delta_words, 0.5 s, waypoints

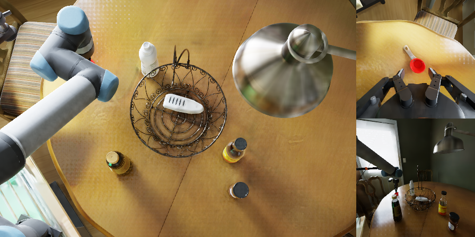R -291 1201 477, -9 100 -1, -23 -1 97, 69. Camera 1282, 0 97 24, 100 0 0

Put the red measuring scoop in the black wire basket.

R left 8 down 44 away 3 ccw 1 tipleft 2 open 1
